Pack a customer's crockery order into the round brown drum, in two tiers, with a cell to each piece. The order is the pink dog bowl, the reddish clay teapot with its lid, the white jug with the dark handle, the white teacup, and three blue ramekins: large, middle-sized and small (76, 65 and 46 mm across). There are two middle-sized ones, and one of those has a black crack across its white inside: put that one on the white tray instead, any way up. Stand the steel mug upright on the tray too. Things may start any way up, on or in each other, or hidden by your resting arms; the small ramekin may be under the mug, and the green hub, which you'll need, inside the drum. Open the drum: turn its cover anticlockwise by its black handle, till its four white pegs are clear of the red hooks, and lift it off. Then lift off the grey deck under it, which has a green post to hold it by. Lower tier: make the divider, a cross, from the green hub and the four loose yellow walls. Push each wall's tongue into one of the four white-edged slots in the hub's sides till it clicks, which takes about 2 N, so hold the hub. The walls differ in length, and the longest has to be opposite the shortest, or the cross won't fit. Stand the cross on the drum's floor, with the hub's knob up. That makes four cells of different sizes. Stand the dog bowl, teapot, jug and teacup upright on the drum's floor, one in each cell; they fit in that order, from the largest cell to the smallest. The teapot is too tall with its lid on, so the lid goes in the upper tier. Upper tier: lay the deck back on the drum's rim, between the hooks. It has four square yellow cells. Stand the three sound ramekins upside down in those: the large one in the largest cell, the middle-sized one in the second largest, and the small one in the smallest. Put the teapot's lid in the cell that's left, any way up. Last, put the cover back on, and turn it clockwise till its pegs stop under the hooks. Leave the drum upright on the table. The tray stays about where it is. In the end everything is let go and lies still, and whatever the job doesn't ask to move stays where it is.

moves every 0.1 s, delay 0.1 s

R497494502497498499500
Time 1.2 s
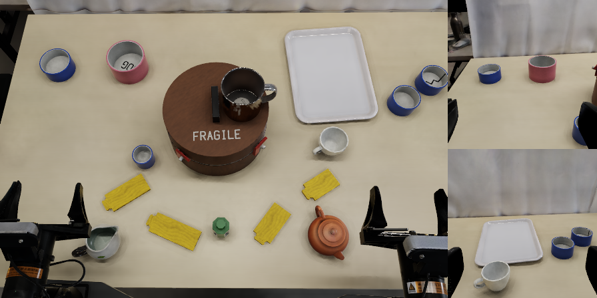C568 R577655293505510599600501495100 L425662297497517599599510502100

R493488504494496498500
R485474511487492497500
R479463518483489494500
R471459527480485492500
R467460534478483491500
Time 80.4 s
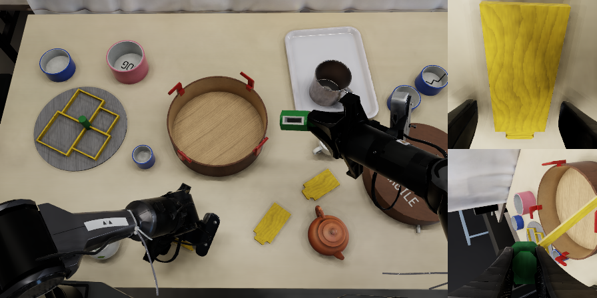C568 R539647321437545563526589462018 L469710288475596510459499409067

L498503500
L499503499
L498503499
L498503499
L498503499
L498503499500500500467
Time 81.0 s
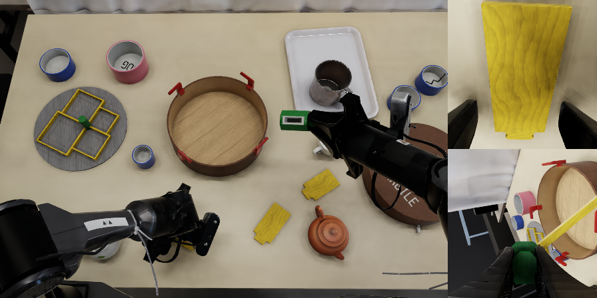C568 R539647321437545563526589462018 L469710288476596511459500409067

L498503499500500500467
L498503499500500499479
L499503499500500499491
L499503499500500499491
L499503499500500500492
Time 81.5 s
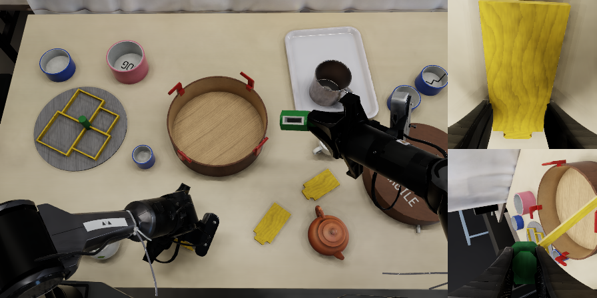C568 R539647321437545563526589462018 L468710288476596511459500409043

L499503499
L499503499
L499503499
L499503499
L499503499
L499503499
L498503499
L498503499
R496503492501499499490 L499497500
R492507484501498498490 L499491499
R482519472499495497490 L500477498502503498490
R473530463496492496490 L502464497503506497490
R462541467489486496490 L508449494509515493490
R455545475484482496490 L514441492514524490490
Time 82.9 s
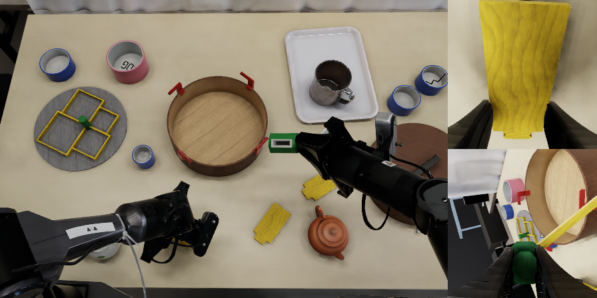C568 R533653312435549558531587462018 L469703288479597515456504410043

R449543488480479498490 L529438492519531487490
R444539496479478499490 L539438494521534487490
R451525501484481500490 L552449494519533491490
R459515500489484502490 L563457494517532494490
R475507498494490502490 L571470491515529498490
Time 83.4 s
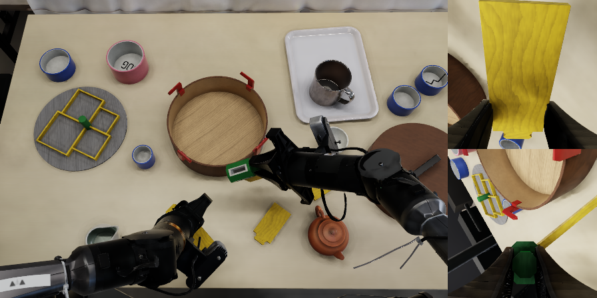C568 R514670309426561527545575452018 L484682285507591540426532440043

R486502497497494501490 L573481489513527501490
R492499497498496501490 L560488495510521502490
R493497497499497501490 L547490502508515501490
R494498497499497501490 L524490513505509500490
R495499497498498501490 L508490520503505499490
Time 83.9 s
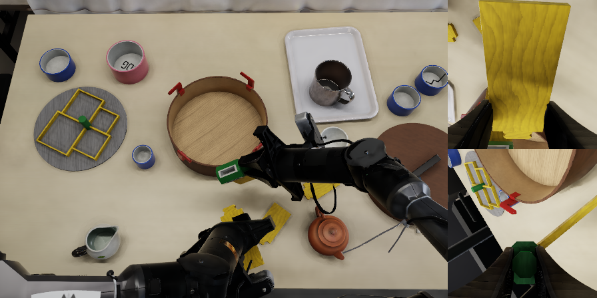C568 R511671309424562521546574452018 L508678282520585548412537471043

R496499497 L499490522502503499490
R497500498 L496490522
L497490516
L498490512
L499490506
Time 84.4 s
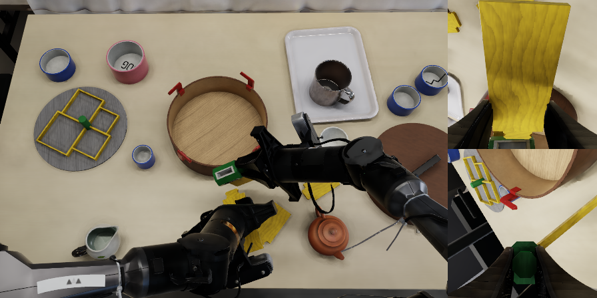C568 R509671309423561519547574451018 L508677290520585550410536475043

L500491502
L501492500499500497490
L501493500499499497490
L501493500
L501492500
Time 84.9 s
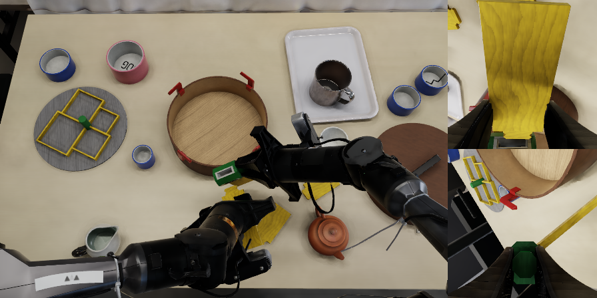C568 R509671309423561519547574451018 L507677291520585549410536475043

L501493500
L501495501
L501497501
L502498500
L502498500
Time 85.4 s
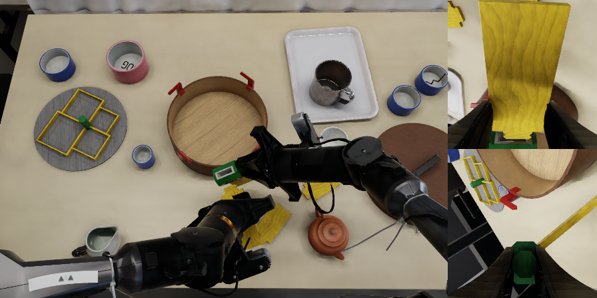C568 R509671309423561519547574451018 L507675291521585549411538474043

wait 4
L500501501
L500502503
L501503504
L501504505500501500490
L501503504
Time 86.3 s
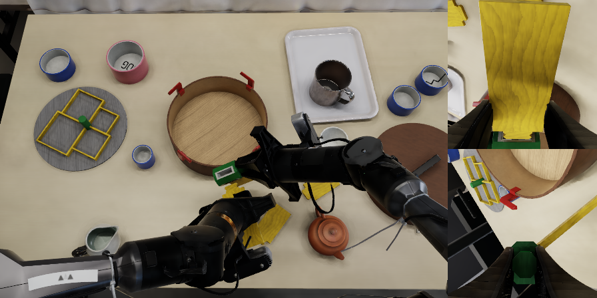C568 R509671309423561519547574451018 L508675292522584549411538474043

L501504503
L500504501
L499504501
L499504501
L500504501
L499504500
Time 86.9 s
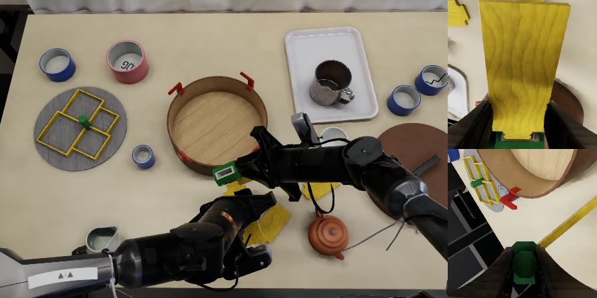C568 R509671309423561519547574451018 L508674292523584549411539475043

L499504500
L499503500
L499503500
L499502500
hold
hold
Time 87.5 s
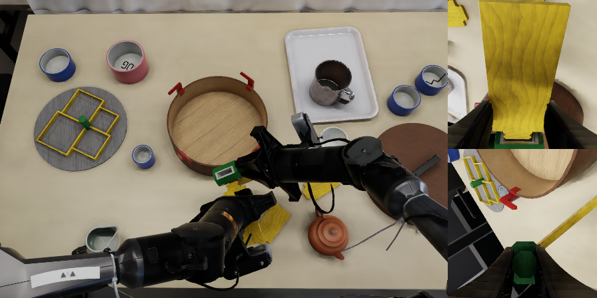C568 R509671309423561519547574451018 L508675293523584549411538475043

hold
hold
L500500499
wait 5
L499500501
L498500502
L498499503
L499498503
L499498504
L499497504
R500500499 L499497506
R501499499 L498496508
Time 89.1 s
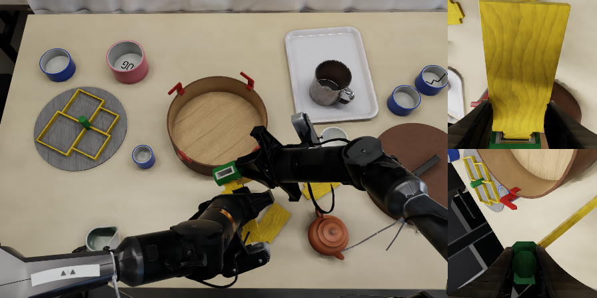C568 R509671309423561519547574451018 L507676293522585549411538475043

L498496509
R501500496 L497495511501499498490
R501500493 L496495512
R501500491 L495494513
R502500488 L494494513
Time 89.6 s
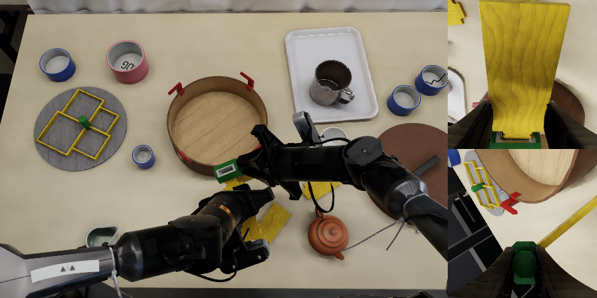C568 R510671310424562521546574451018 L507676295523585548411538476043

R502501485 L493494514
R500501486499497501490 L493495511
R499502488499496501490 L493496508501498501490
R498500493499497501490 L495497502
R497499496499497501490 L496498499
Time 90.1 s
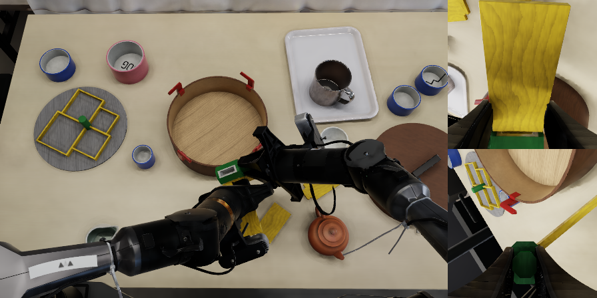C568 R511671309424562522546574451018 L507675297525584548411540476043

R497499497498497501490 L497498499
R497499497498498501490 L496498499
R498499497 L497498500
R499499497 L497498501
R499499497 L497497501
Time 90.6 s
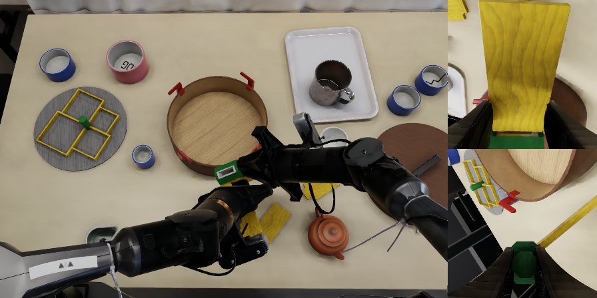C568 R510671309424562521547574451018 L507676296524584548412540475043

R498499497 L497497501
R499499497 L497498501
R499499498 L498498501
R499499498 L498498501
L499498501
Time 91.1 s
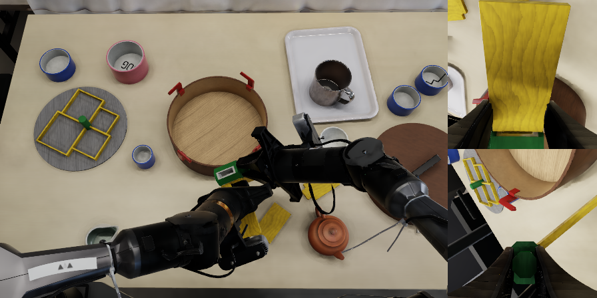C568 R510671309424561520547574451018 L507675296524584548411539475043

hold
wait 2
L499499501501500501514
L499500501501500501511
L500499501500500500507
R501501502 L502500499
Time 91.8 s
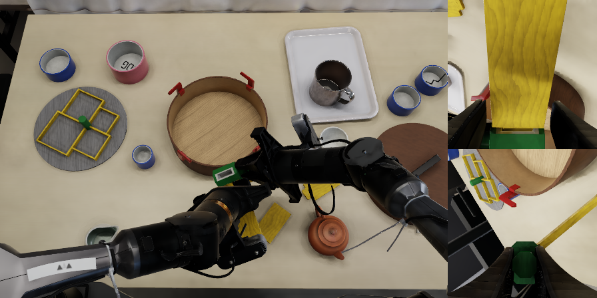C568 R509671308423561518547574451018 L506675297522584549411538475054

R502501502 L502500499
R502501502 L502500499
R502501502 L501495497
R502501502 L499489496
R501501500502500499490 L490479496499498499500
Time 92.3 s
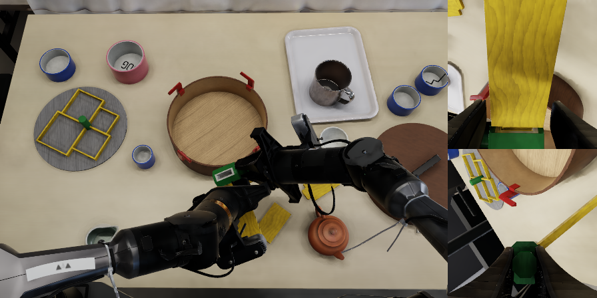C568 R509671308423561518547574451018 L506674296523584549411539475054

R501501497503498498490 L482471496499495498500
R503502484508492494490 L464472502497486493500
R504504471513486491490 L450475509495478489500
R507505460520480488490 L436482512493468483500
R509505456525477487490 L430486512493463480500
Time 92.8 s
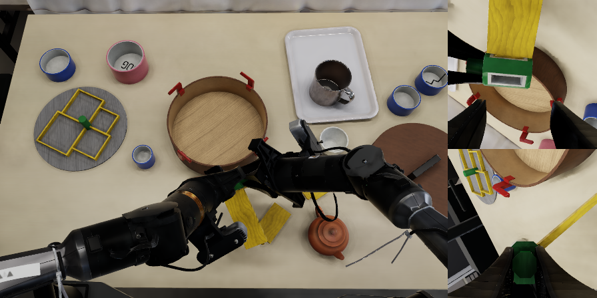C568 R510671302425564517555575463018 L494663298523583550421546460054

R511502458529475487490 L431487509493461477500
R512500462530475488490 L435487506494461475500
R512498469531475489490 L441486503496461473500
R512497474532476489490 L445486501497461472500
R510497480533476490490 L450485499499462471500
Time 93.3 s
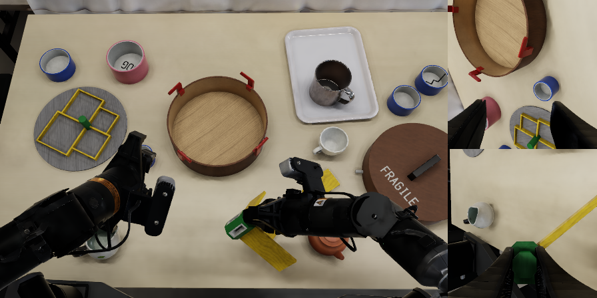C568 R513670284430569517571569514018 L466656302521580557472561426054

R509497483533476490490 L454485499500462471500
R506501488531475489490 L458486498501463470500
R503504492530475488490 L460486498501463470500
R497511497528473486490 L463488498502463470500
R493517501526472484490 L466489498502463470500
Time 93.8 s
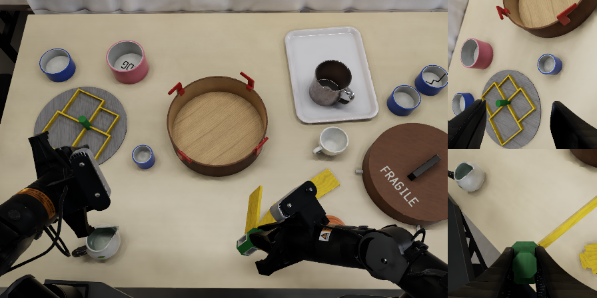C568 R516671277433572521565542563018 L446649302516571568538559429054

R483526508521472481490 L467493498502462470500
R474532514518472479490 L468496499502462470500
R459532524514475482490 L469502499501461470500
R450531530512478485490 L470505499500462471500
R442526534510483490490 L471509499500462472500
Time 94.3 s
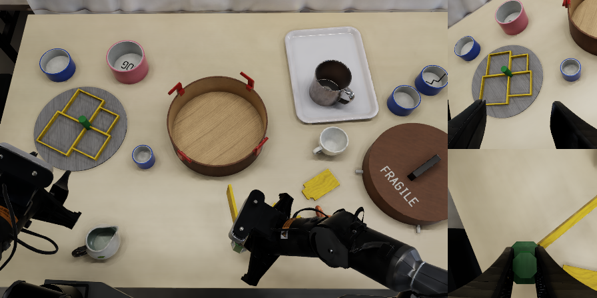C568 R507683279448584513541511590018 L431647300503566575587535466054

R439522536509487494490 L472511499500463473500
R450516530507491497490 L479511500501470478500
R462512524506494499490 L485508501501478483500
R478506514504497500490 L493504502502488490500
R488502509503498501490 L497500503502494495500
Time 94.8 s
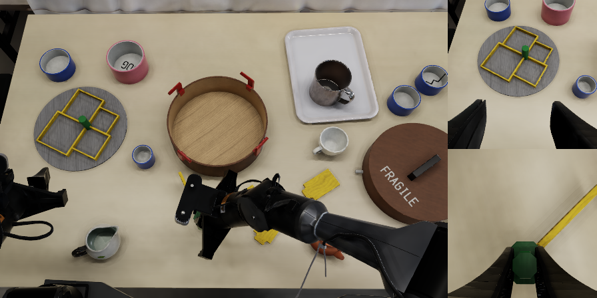C568 R489692290454588512528502596018 L421651298490569572600506508054

R493499506 L500499503502498498500
R495498505 L500498503
R495498505 L501499504
R495497505 L501499504
R496498505 L500499503
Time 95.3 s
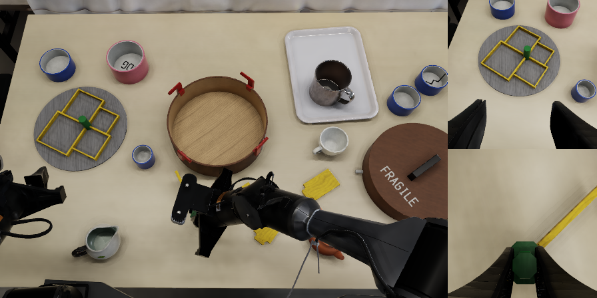C568 R488693291454588512526500597018 L421652299490569572599502511054

R497498503
hold
hold
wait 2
R501502501
R501504502
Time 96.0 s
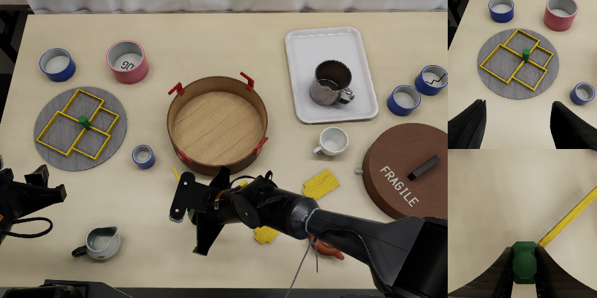C568 R487692292453587513526500597018 L421651299490568573599502511054

R501507502
R501509502
R502510502
R504511502
R505512501
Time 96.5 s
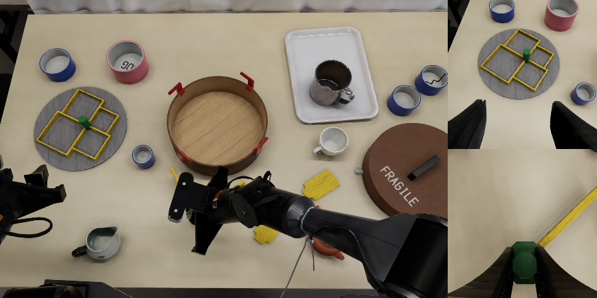C568 R485694292452587513526499597018 L421651299490568573599502511054

R505510500
R506509499
R506507499
R506506499
R506506499
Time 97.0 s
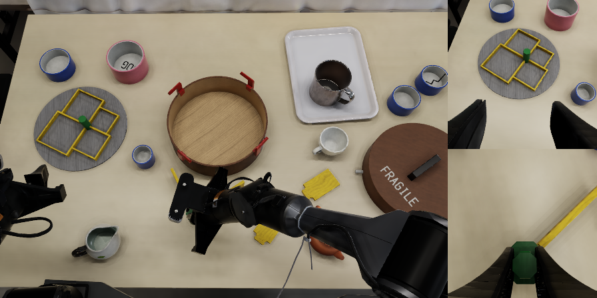C568 R485696293451586514526499597018 L421651299490568573599502511054

R506505499
R506505499
R506505499
R505504499
R503502499
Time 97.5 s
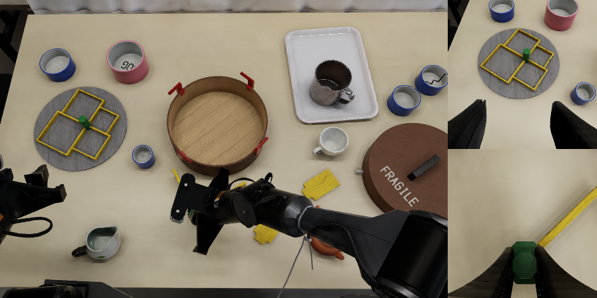C568 R486697293452587513526499597018 L421651299490568573599502511054

hold
hold
hold
R500500500500501500524 L510499501501506500500
R500500500500501500524 L520497502502512501500
R503495499500500500518 L541499501503524502490
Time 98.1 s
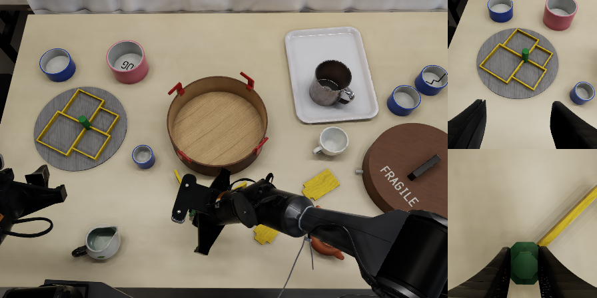C568 R487697293452587513526500596031 L422651299492568573600502509054

R506490497 L559501500503534502490
R513479496 L568513495498539503495
R520472495499500500500 L571522492493541504500
R535468498499505500500 L568535490486538507500
R548467502499510500500 L566542489483536509500
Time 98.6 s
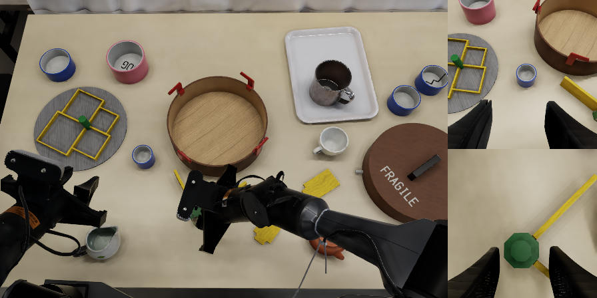C568 R491690293451586515528499596041 L446657298524571566592505461045

R562466506500516501500 L564546487481533511500
R571465508501520502500 L563546487481531513500
R574462509503524505500 L564540488484529512500
R574460508505526506500 L565534490487527511500
R573459507508528507500 L553524492492521507500
